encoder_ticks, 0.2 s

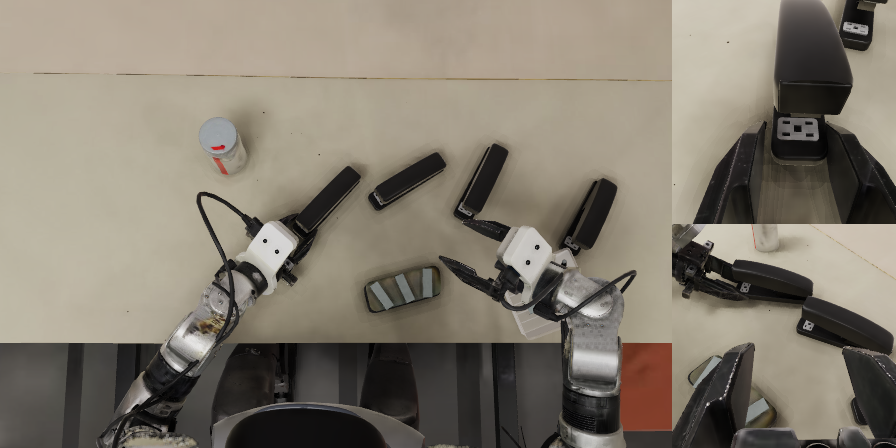R joints -2 -56 -22 -18 38 32 65, 253 -177 129, 44 78 -45, 86 -51 -4, 50. L joints -10 24 -23 -26 -18 41 -6, 284 21 19, 69 -55 -47, -63 -78 -2, 29. Camera 153 -2 855, 16 -3 -99, 3 -100 3
2021,1414,1803,1847,2476,2416,2783,50,1938,2322,1784,1757,1843,2513,1983,29

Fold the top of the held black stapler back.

1949,1399,1898,1805,2464,2447,2764,45,1905,2413,1835,1837,1800,2416,1807,0
